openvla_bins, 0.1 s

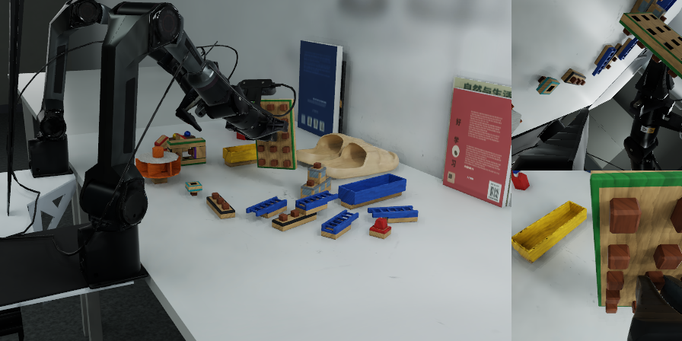R 33 -79 1306, 44 25 86, 88 5 -46, 13. L -102 -140 1387, 49 66 -57, 72 -67 -17, 99. Camera 451, 1 -95 -30

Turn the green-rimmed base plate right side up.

131 128 127 130 134 141 0 128 128 128 128 128 128 255
